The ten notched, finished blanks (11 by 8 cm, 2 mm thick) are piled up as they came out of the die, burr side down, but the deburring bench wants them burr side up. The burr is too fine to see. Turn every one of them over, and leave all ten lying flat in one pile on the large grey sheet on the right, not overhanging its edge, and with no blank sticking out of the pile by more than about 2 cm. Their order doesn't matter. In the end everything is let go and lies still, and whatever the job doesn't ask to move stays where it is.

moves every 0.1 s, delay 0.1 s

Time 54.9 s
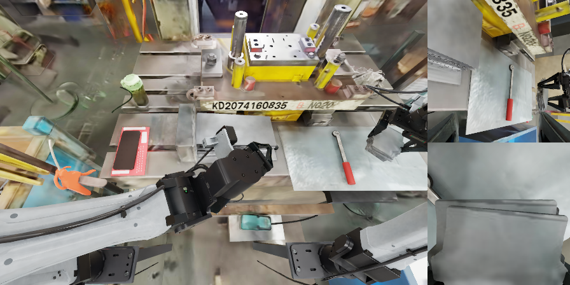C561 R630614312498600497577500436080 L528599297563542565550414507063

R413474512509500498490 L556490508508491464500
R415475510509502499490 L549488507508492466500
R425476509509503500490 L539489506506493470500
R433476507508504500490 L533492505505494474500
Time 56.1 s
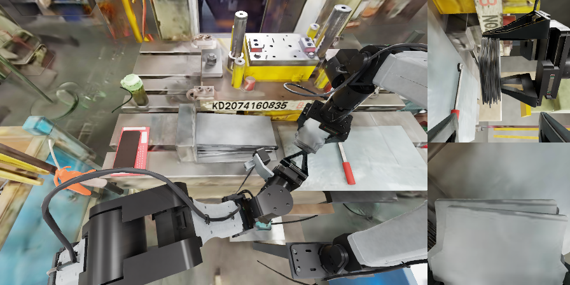C561 R575614318499600499582500442080 L558609298567503574503400501063

R501492495 L500498501
R500488496 L501497501
R500487497 L501498500
R500487496 L501498500
R500487497 L501498500
R500487497 L500497501
R500487497 L500497501
R500487497 L500498500
R500487497 L501498500
R500487497 L501498500
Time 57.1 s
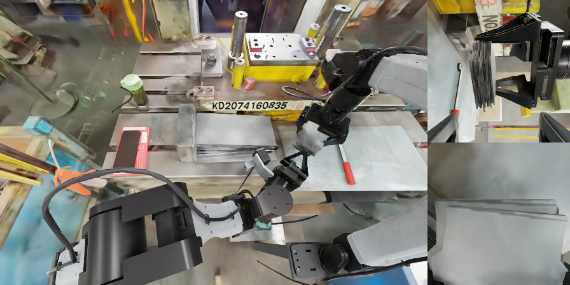C561 R575615317499600496582498442080 L558609298567503574503400501063

R500487499 L500498501
R500488501 L500498501
R500488503504500500490 L500498500
R500488504504500500490 L501498500
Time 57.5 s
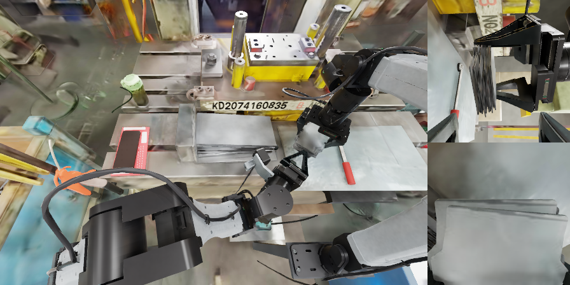C561 R575615316499600493581497442080 L558609298567503574503400501063

R500488504504500500490 L501498500
R500488504504500500490 L508508509500500500500
R500488504504500500490 L515519516500501501500
R500488504504500500490 L524522524500501501492
R500489503504500500490 L525524531499501503492
R500491502503500500490 L524517533499501503485
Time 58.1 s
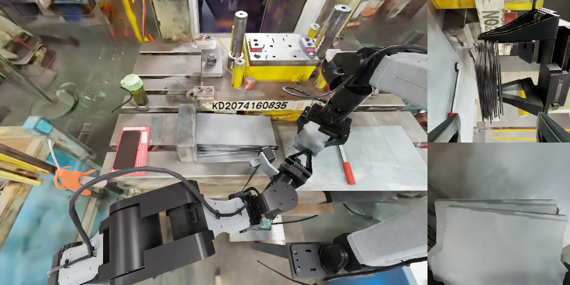C561 R575615316499600494581497442080 L563610300567501574501400501060

R500493500 L523510531499501503489
R500496500 L516509519499501503460
R500498500 L510513510499502504460
R500498501 L504516503498502505471
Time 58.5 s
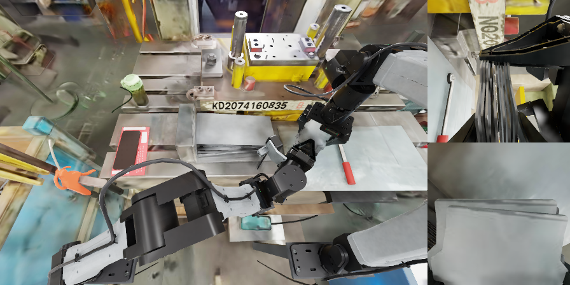C561 R575613316500600496581498442080 L570611311566500575499400500025

L503517502499502505481
R500502500500500504490 L504510502499503508482
R501505501498501508490 L504504503499503511482
R502513502496502517490 L505510504496505520490
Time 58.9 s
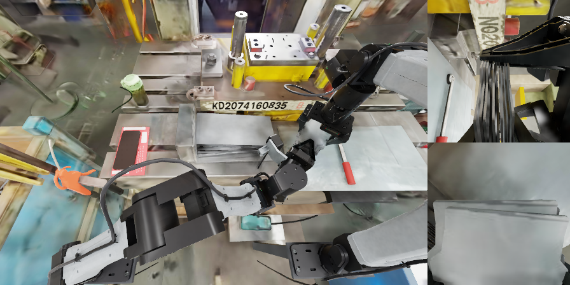C561 R575613317500600497581498442080 L570611311566500575499400501019

R501521503494503525490 L505517505494506528490
R499530505491503533490 L503526507491506536490
R497535507491503537490 L500532508490506540490
R494534507491503538490 L497539508490506542490
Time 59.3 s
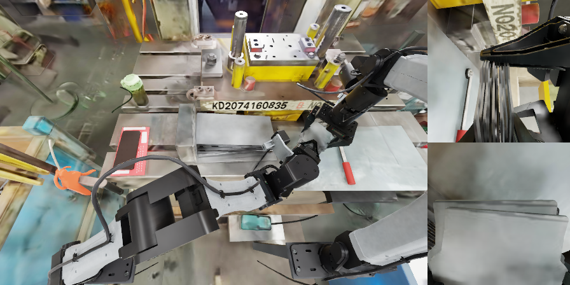C561 R578616317483598493577509437080 L574613312569514571516401504019

R492531505492503537490 L494545506490506542490
R492524504494502530490 L492539504492505536490
R492520503496502525490 L491535503494504530490
R492511501498501517518 L488529500496503522490
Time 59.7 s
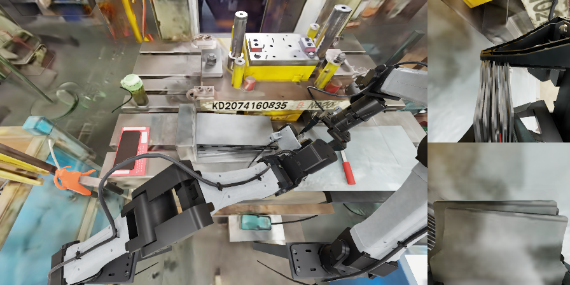C561 R579625319451586487567527431080 L576620314563543565548413511019

R493505501499500512518 L488524500497502517490
R504490503500499508517 L489522499498502513490
R513482501497499507500 L496503504501501504490
R523473497497501505500 L497502503504504507490
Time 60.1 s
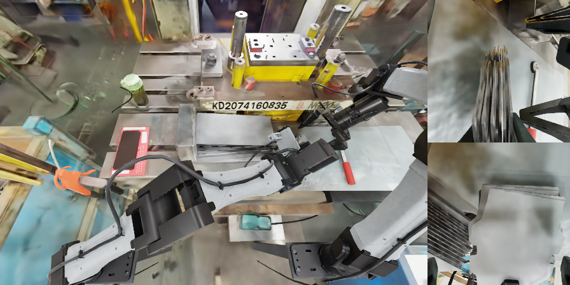C561 R579624322443582490564535431097 L573627313557555561561422513019

R528471494496502505500 L499500502507506511490
R525481485495499496500 L502498500516514520490
R522489480496495487500 L506496497523521528490
R519497475502493470500 L509496494533530539490
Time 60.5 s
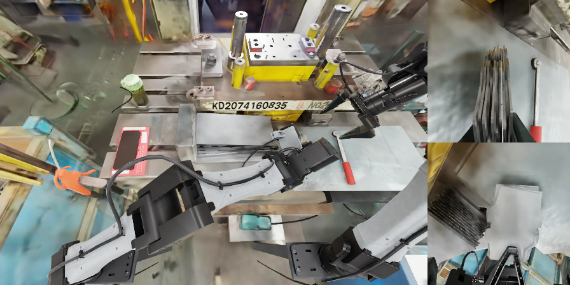C561 R590609325445584499562539432097 L574626313557556561566425507019

R521495475510492455500 L511497493541535546490
R519496481514493453500 L512502488547539550490
R523500493515496456500 L511507485551541552490
R523509504509500471500 L510509484554542553490
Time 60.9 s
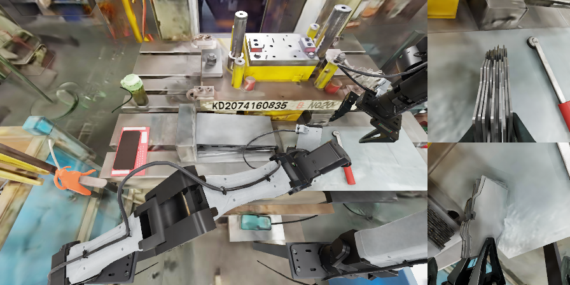C561 R593601315482598506579518442097 L577624311556555562583464457019

R520517507501502483500 L511510485556542553490
R515517509498502492500 L509512485558540552490
R509515506496501496500 L508516484559538552490
R505513505496500498500 L506521483560535553490
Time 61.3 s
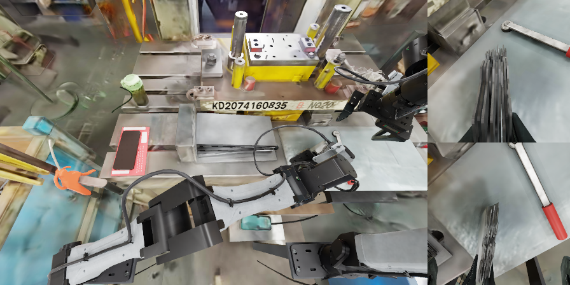C561 R597598315501599514581507442097 L581625306558547566558533425019

R503512505496500499500 L505524484560533553490
R502514503495500500500 L502525487555528549490
R501516502494500500500 L500525489550524544490
R501516502494500500500 L498522494538517533490
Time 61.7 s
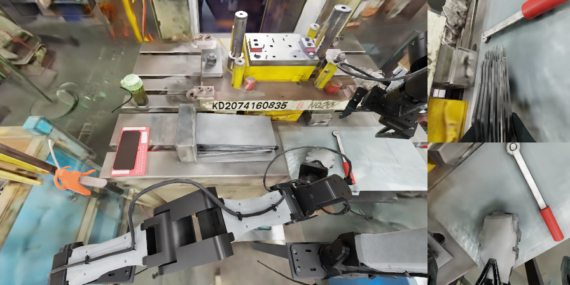C561 R598596316502599515581507442097 L583628301561538570512582445019

R501517502494500500500 L498519497529512525490
R501518503494500500500 L499510501517507514490
R501519503494500500500 L500502503509504507490
R501520504495499501500 L500500502503502502490
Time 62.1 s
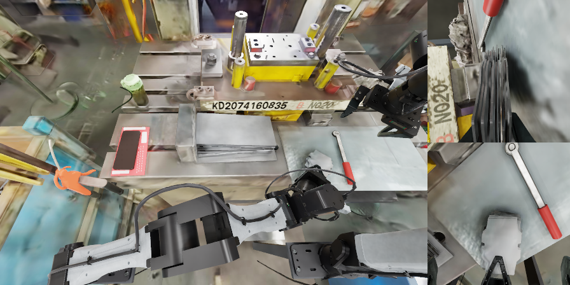C561 R598595316503599515581506442097 L583632299563532571479595476019

R501521504495499501500
R501521504495499501500
R501521504495499501500
R501521504495499501500
R501521504495499501500
R501519503495499501500 L500499502
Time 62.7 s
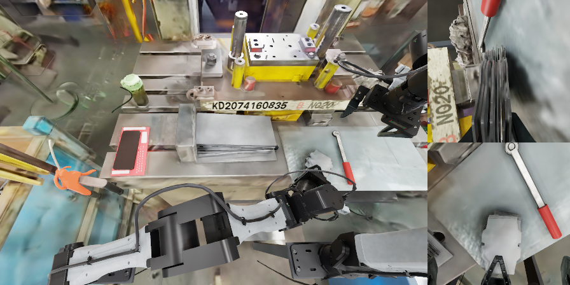C561 R598595316503599514581506442097 L583632299563531571478595477019

R501515502496500500500 L500500502
R500509500
R500505499
R500505499
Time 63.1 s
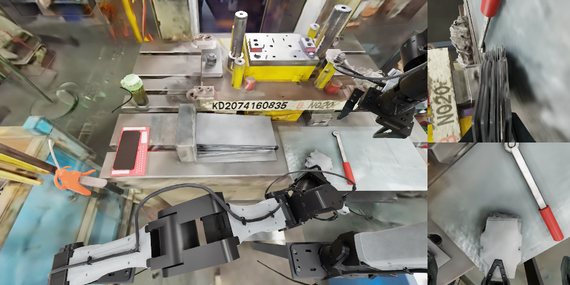C561 R599598317502599511581505441097 L583632299563531571478595478019

R500505499
R500505499
R500505499
R500505499
R500505499
R499504499
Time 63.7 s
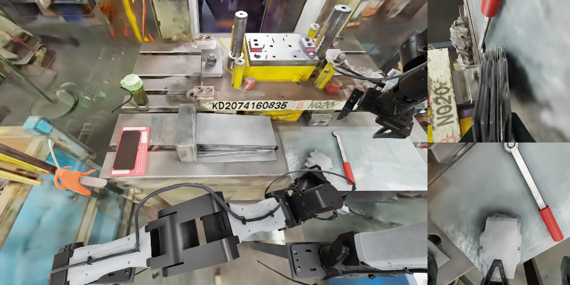C561 R599599317503599511581504441097 L583632299563531571478595478019

R500502499
hold
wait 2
L499503499503500497490
L499506497507500494490
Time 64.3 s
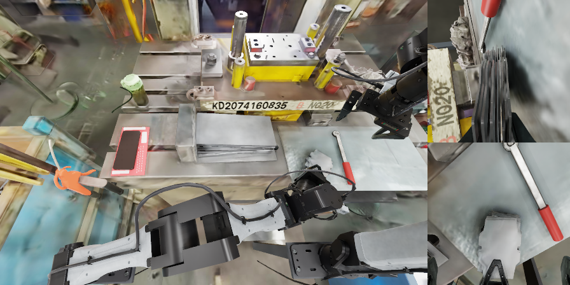C561 R599600317503599510581504442097 L583632299564531571478595478019

L499506497507500494490
L499504498505499496490
L501501499501499500540
L503500501497499503540
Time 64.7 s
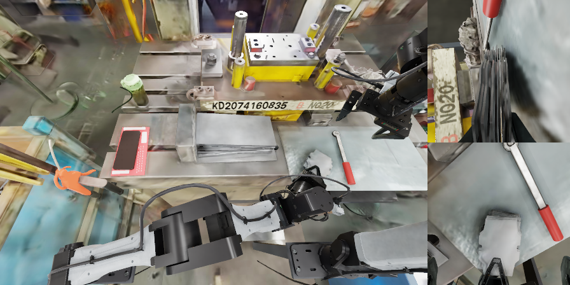C561 R599600317503599510581504442097 L583633299566524572483597483019

L503501502492499508531
L503505502486499513500
L502505502482499515500
L500504500480499516500
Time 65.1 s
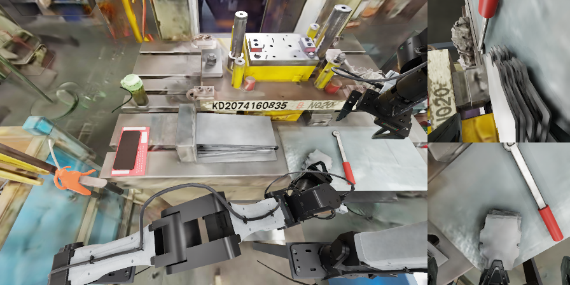C561 R599600317503599510581504442097 L584633300563532571477595478058

L496505497480499516500
L493505492481499516500
L489505488483499514500
L485504483484499513500
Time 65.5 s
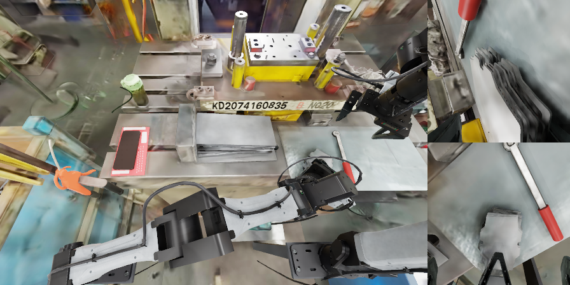C561 R599600317503599510581504442097 L585634301558550564465587465058

L481504479487498511500
L478504476489499510500
L473502471491499509500
L469501467493499509500
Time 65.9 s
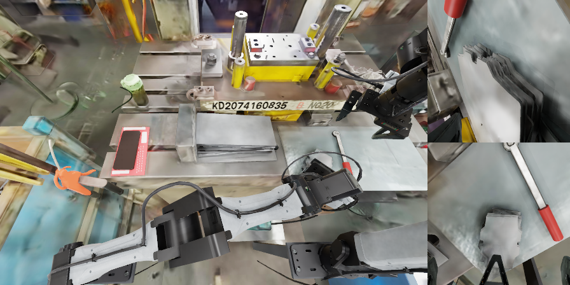C561 R599600317503599510581504442097 L582635298554560559460580456058

L466486463496499505500
L466471460498499501500
L463453464501499498500
L465436473504498494500
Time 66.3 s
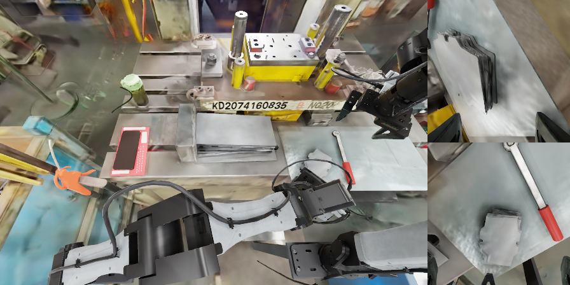C561 R599600317503599510581504442097 L572635291550566557454575453058

L473432484505498492500
L479438490505498492500
L488464494502498496500
L490489496
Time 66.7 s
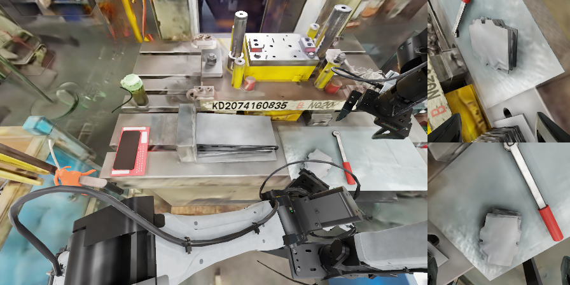C561 R599600317503599510581504442097 L562617285554560559459580456058

L492500496499499503500
L493501495499499503500
L494500494499499503500
L494500493499499503500
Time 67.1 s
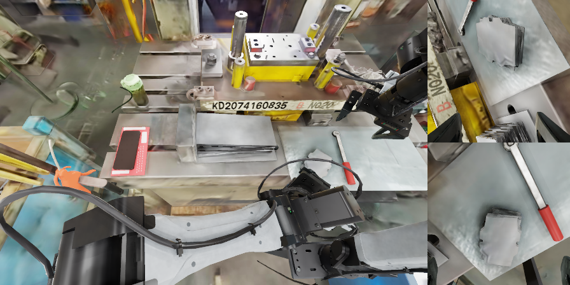C561 R599600317503599510581504442097 L562616285554559559460581456058

L494500494499499503500
L494500494499499503500
L494500494499499503500
L494500494499499503500
L494500494499499503500
L494499496
L495498496
L497496497
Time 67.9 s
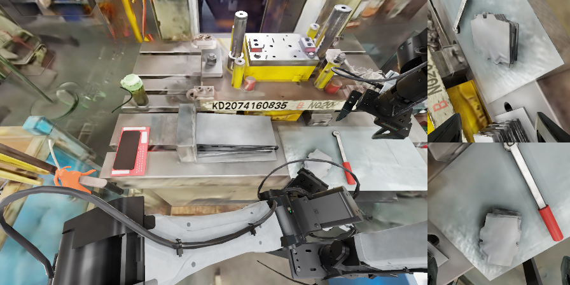C561 R599600317503599510581504442097 L561617285552561560458579456058

L499495497
L499494498
L499494498
L499494497
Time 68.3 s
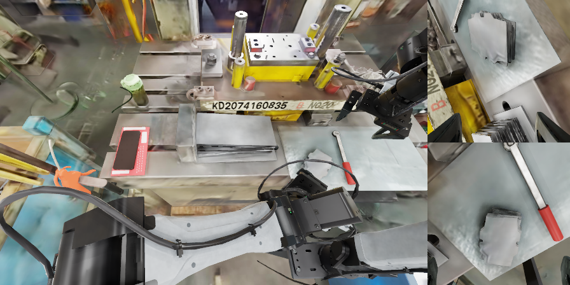C561 R599600317503599510581504442097 L560617285552562560457579456058

L500494498
L500494498
L500494498
L500494497
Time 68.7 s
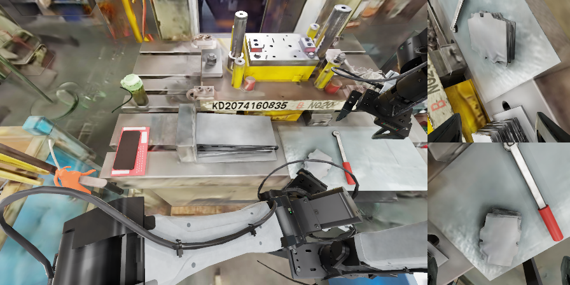C561 R599600317503599510581504442097 L560617285552562560457579455058

L500494498
L500494498
L500494498
L500493498
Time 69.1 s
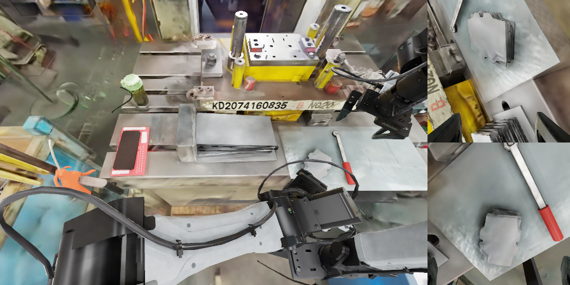C561 R599600317503599510581504442097 L560617284551562560457579455058

L500493498
L500493498
L500493498
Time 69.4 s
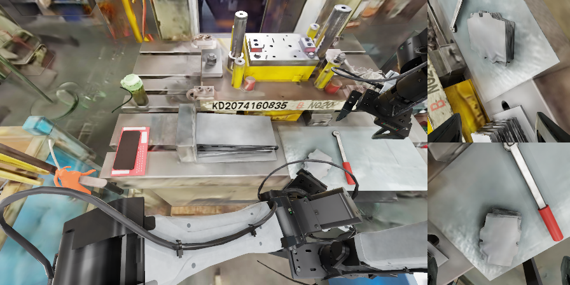C561 R599600317503599510581504442097 L560617284551562560457579455058

L500493498
L500493498
done
